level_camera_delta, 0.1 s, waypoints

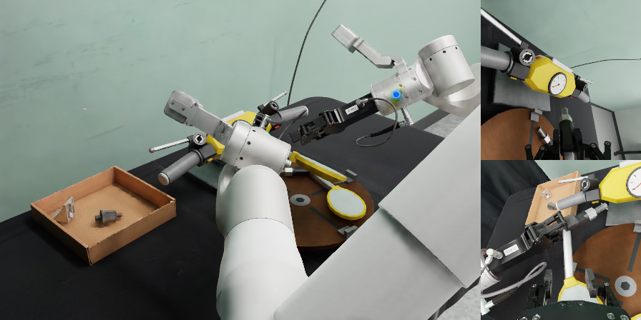R 110 410 800, -85 52 10, 41 52 75, 43. L 20 431 840, -1 37 93, 43 -84 34, 18. Camera 613, 0 50 87, 100 0 0

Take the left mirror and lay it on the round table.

R498500498500499500499 L503501499499500499482
